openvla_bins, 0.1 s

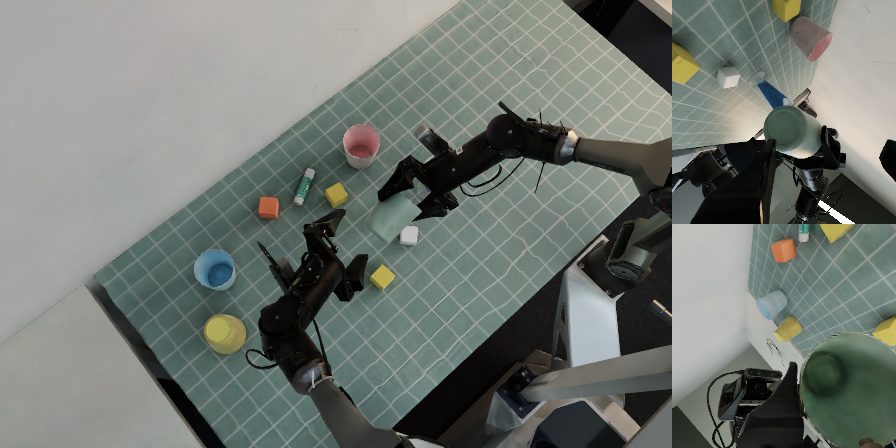R 111 -35 1026, -75 50 44, 66 46 60, 72. L 19 22 973, 45 -61 65, -41 -79 -46, 90. Camera 1161, 0 -29 -96

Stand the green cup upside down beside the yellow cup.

128 126 125 120 128 134 80 129 128 131 129 132 127 230
